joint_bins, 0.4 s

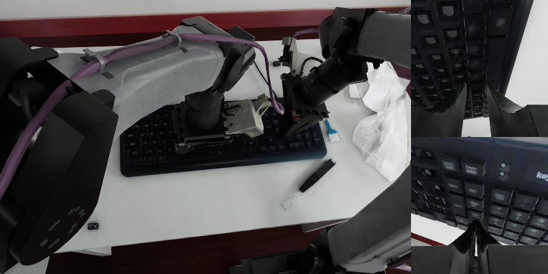R joints -14 105 65 -53 -20 -13, 268 -244 32, 3 34 -94, -3 -94 -34, 0. L joints -46 125 96 -65 5 46, 266 -36 30, -10 -2 -99, -99 4 10, 25. Camera 45 -1 558, 40 -14 -91, -16 -98 8

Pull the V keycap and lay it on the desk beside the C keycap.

128 128 128 128 128 128 0 127 128 129 127 127 129 26
